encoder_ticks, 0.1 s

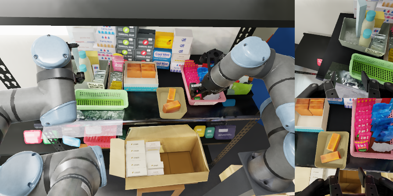R joints -12 -60 -141 -59 73 75, 271 -159 164, 33 9 -94, 3 -100 -9, 44. L joints -83 -48 -148 -43 99 -3, 321 347 201, 48 22 -85, 23 -97 -12, 57. Camera -175 125 725, 62 -11 -78, -11 -99 6
1911,1369,440,1372,2873,2902,44,1099,1500,359,1561,3180,2014,57

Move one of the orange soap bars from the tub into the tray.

1916,1309,455,1394,2849,2947,44,1062,1440,337,1690,3200,1985,50
